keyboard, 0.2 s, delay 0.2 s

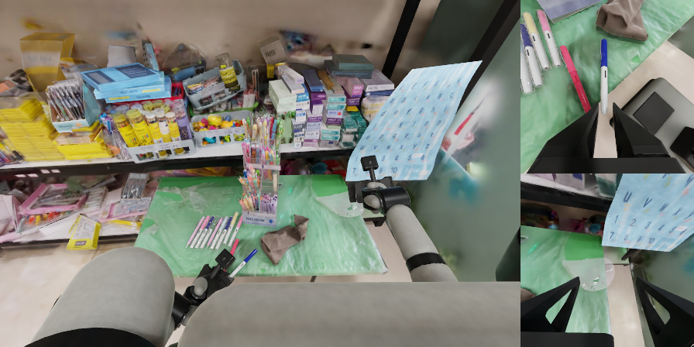R 353 611 527, 15 65 74, 98 -22 -1, 90. L -117 763 279, 44 76 47, 74 -1 -68, 22. Base. Camera 781, -1 71 70, 100 2 0

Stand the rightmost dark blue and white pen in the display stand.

R> x1 L> d1 f2 x5
